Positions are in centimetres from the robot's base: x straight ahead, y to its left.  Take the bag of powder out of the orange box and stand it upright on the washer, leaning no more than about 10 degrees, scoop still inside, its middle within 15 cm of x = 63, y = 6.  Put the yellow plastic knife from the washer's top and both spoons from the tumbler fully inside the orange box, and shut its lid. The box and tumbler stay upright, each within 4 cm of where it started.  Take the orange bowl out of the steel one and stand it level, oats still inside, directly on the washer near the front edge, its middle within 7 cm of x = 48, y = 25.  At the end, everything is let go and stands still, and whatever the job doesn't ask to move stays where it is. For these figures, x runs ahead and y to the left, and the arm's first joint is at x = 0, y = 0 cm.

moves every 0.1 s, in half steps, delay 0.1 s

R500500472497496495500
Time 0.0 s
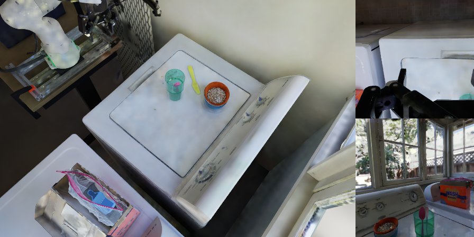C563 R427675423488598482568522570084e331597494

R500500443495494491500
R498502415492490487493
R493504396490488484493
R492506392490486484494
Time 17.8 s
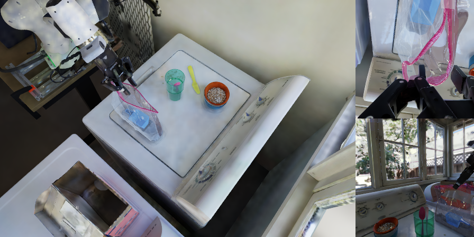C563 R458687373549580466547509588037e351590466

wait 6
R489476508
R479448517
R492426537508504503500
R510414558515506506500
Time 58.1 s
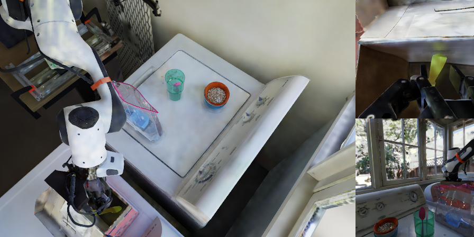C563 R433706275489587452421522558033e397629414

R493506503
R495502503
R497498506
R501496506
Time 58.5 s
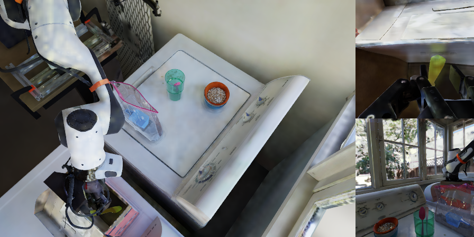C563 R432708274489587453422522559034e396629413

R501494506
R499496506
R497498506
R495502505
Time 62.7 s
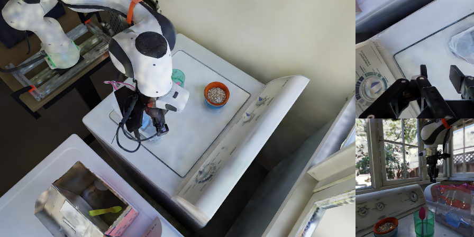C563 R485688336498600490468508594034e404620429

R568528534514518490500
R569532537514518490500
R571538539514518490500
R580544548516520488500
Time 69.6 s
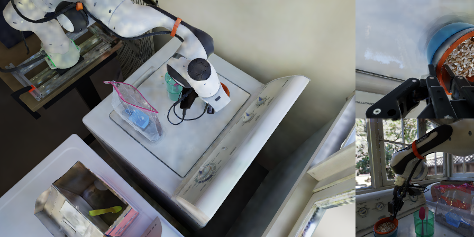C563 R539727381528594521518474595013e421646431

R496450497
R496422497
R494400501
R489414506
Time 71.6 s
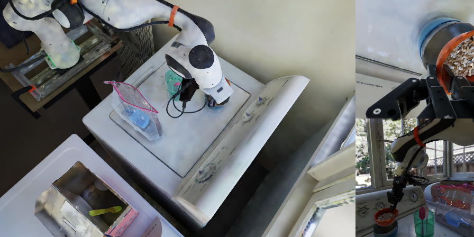C563 R539714381526594520518474595012e419642431

R505500497
R503502496
R503502496
hold
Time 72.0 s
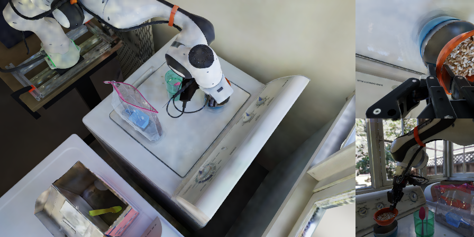C563 R539714381527594520518475595012e419642431

hold
hold
R494476511502502498490
R489450523504504499490
R475416547504508499490
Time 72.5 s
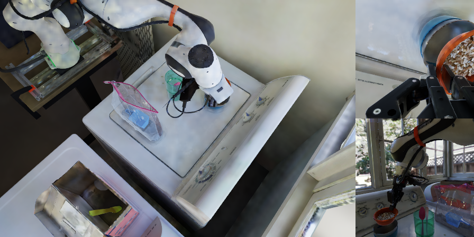C563 R539711382528594520518475595012e418637433

R464390567507510497490
R449382587506514499490
R432386601506514501490
R424412602505514505490
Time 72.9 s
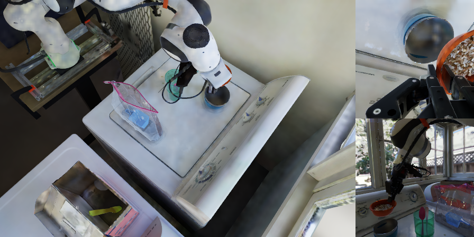C563 R536696390530593520522473594012e412625438

R421438593501514506490
R423456584499514508490
R425470580497514508490
R428476578497514508490
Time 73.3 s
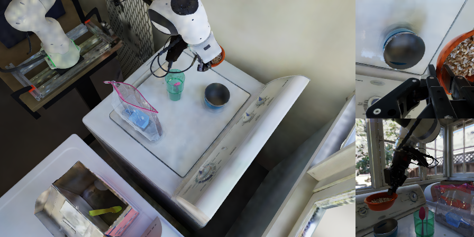C563 R527687404528594518527474593012e402610447

R430476577497514508490
R428480574495514509490
R429482572493514509490
R431486571493514507490
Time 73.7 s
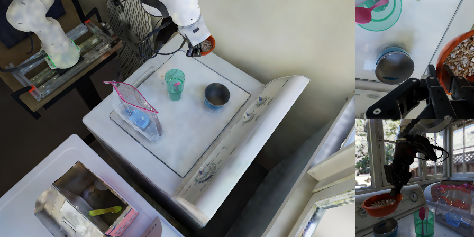C563 R518685417524596515532478592012e393602454

R429498566495514505490
R426508560495514503490
R425514556495512503490
R425530539498510502490
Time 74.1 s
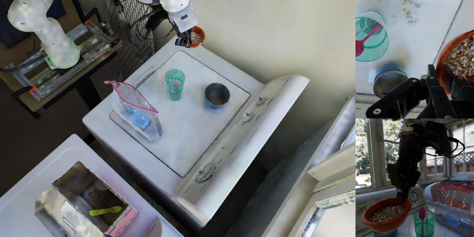C563 R507687427521597511537482591012e383596458

R429542526498508498490
R433550514501508496490
R440558497501506494490
R449562488503504492490
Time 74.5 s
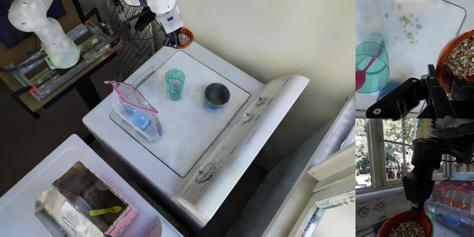C563 R495698431520597510539483590012e376593460

R457562479503502490490
R462564470508500489490
R467564465508498489490
R470562459508498489490
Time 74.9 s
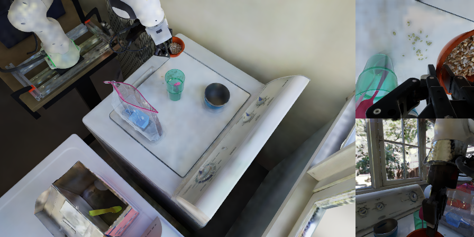C563 R487711429523597512537480591012e374593460

R476564458508498489490
R482568457508498489490
R488568458506500489490
R504564458505500491490
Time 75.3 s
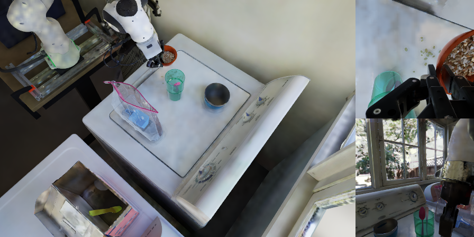C563 R479722426525596515535477591012e376594458

R516558462503502492490
R527548466503502492490
R531538468503502494490
R534530473503502494490
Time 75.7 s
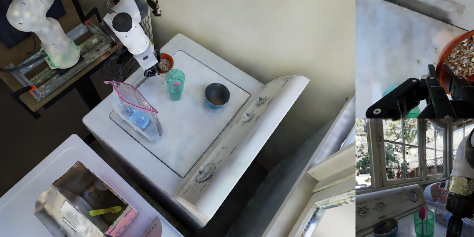C563 R477730423526595515535476591012e380595457

R538522473503502494490
R542516476501502492490
R544510476501502492490
R544510478503502494490
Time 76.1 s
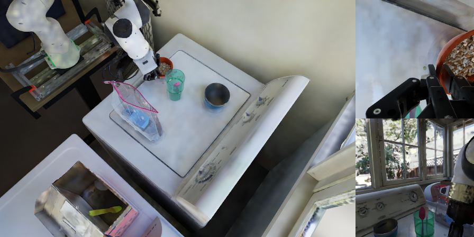C563 R477734422526595515534477591012e383596456

R544510478503502494490
R544512476503504494490
R544508478503504492490
R542504478503504492490
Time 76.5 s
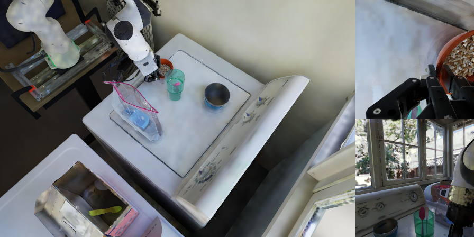C563 R477735422526595515534476591012e384597456

R541502480503502494514
R541502480503502494514
R541502480503502494514
R539502480503502494506
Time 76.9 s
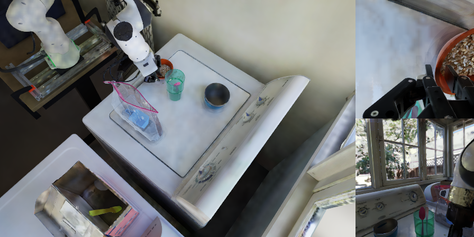C563 R478736422527595515534476591026e386598455

R535500481
R528498486
R519496493
R510494499
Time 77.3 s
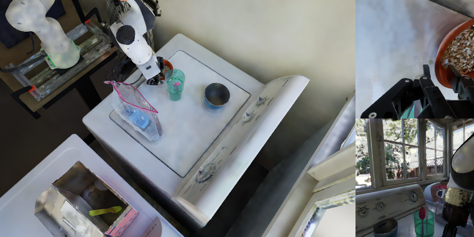C563 R483736419529595515535475590026e388599454

R502494502
R497496504
R495496505
R493496505
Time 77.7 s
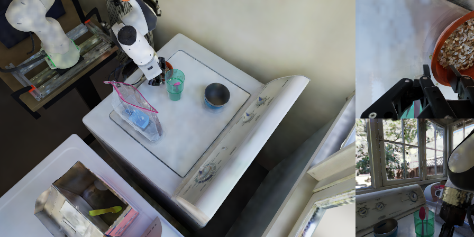C563 R483736419529594516534475590026e388599454

R493496503
R495496503
R496496501
R496496501
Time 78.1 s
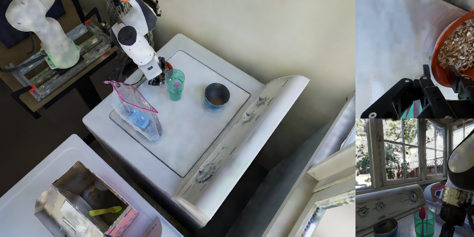C563 R483736419529594516534474590026e388599454

R496496501
R496496501
R496496501
R496498501
R496498501
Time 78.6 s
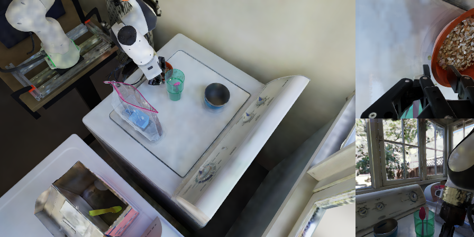C563 R483735419529594516534474590026e388599454

R496500501
R496500501
R496500501
hold
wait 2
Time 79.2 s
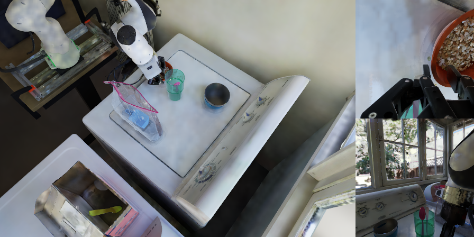C563 R482735420529594516534474590026e387599454

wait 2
R493474495
R485448490
R477408489500496502500
R472376488499492506500
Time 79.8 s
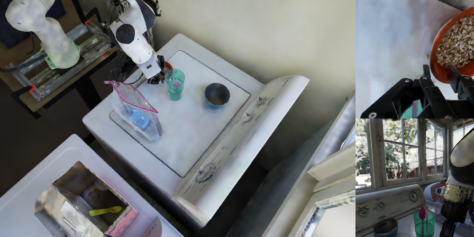C563 R482728419529594517532474591026e381596455

R473356492497484510500
R479346495496478512500
R486346496494476513500
R495350493494474513500
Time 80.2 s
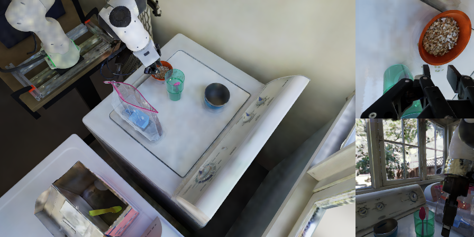C563 R478708419524595519522475594026e371592458

R502356486492472515500
R507362481491470517500
R527398455487466518500
R546434432485462520500
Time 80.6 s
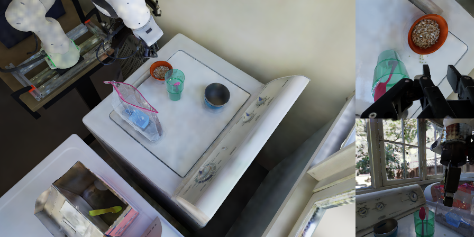C563 R477686420515597520507478597026e366591459

R561490416485464520500
R575534406485468518500
R579562405487470518500
R579570405491474517500
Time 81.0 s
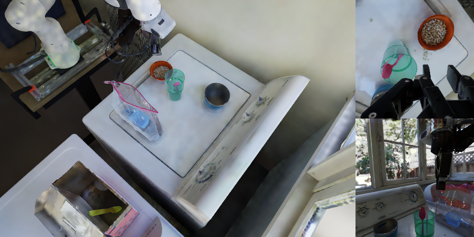C563 R483683411507598517491484598026e375594456

R576562410496478516500
R569552417498484512500
R562542426499486510500
R551530445497490508500
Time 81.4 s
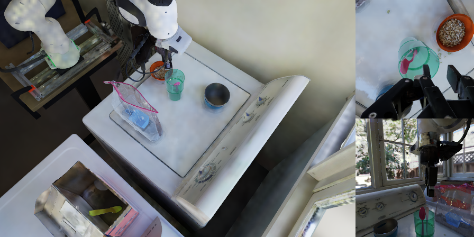C563 R491691400500599517482483597026e388600450

R545526456499492506500
R540524463501494506500
R537522467503496505500
R535524469
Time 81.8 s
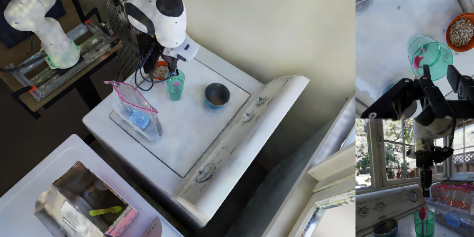C563 R494692396498598518479482596026e394604446

R537524471504498503500
R536524477
R537524479506498503500
R535524481506498503500
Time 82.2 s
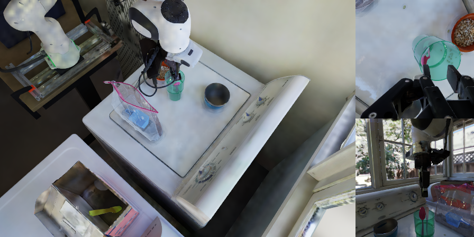C563 R495693394496598519478481596026e397607444

R533522485
R530522488
R525520494
R523518495
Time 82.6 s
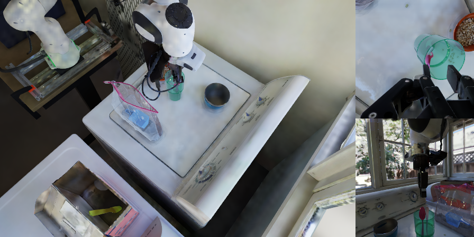C563 R497694392495598519478480595026e399609442

R521516497
R521516497
R519516497
R513512496
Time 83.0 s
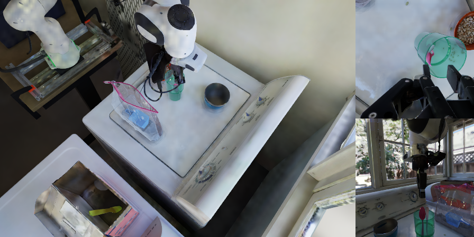C563 R499696392495598520478479595026e401611442

R507506497
hold
R500496502
R497494504
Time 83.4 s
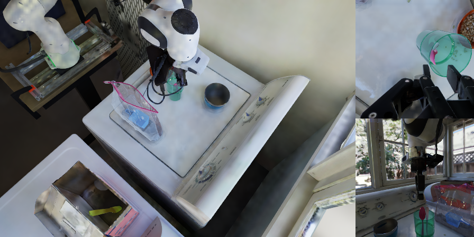C563 R499696392495598520478479595026e402612441

R497496504
R495498503
R495498503
R495498503
R495498503
R495498503
R495498503
R493516503500510500500
R491534503500518500500
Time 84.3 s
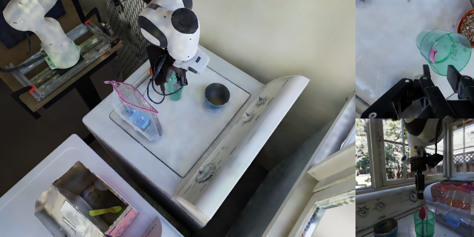C563 R500696392495598521479479595026e402612441

R490548502500522500500
R492556501500522498500
R494552501498516498500
R496546501499510496500
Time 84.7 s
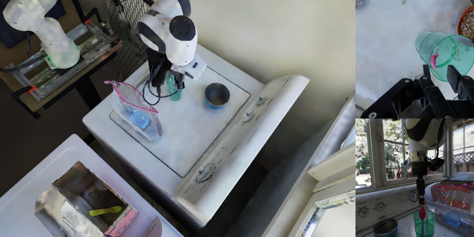C563 R498704393496597523488477597026e402612441

R498530500497506495500
R500518500497504495500
R502508498497504495473
R502502498497502495473
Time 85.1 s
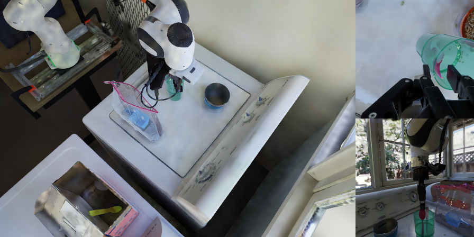C563 R498707393496597523490477597018e402612441

R504502499496502497476
R504502499496502497487
hold
hold
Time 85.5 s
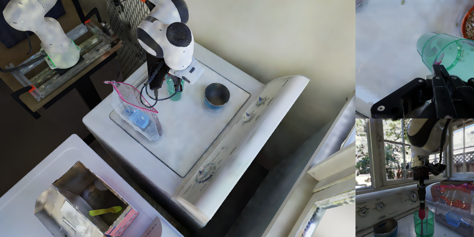C563 R498707393498598522490478597000e401612441

hold
hold
hold
hold
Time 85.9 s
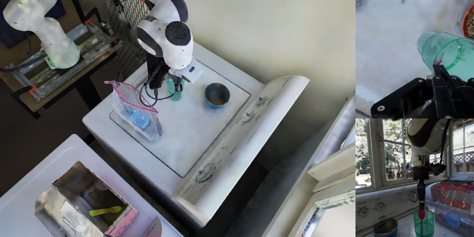C563 R498707393498598521491479597000e401611442

hold
R498502498
R496480499
R496458499
R496436501
R493418503
R494432501
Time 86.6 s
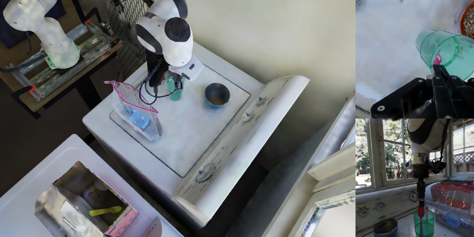C563 R498700394500598521491479597000e399610442

R494454497
R495478495
R497490493
R497494493
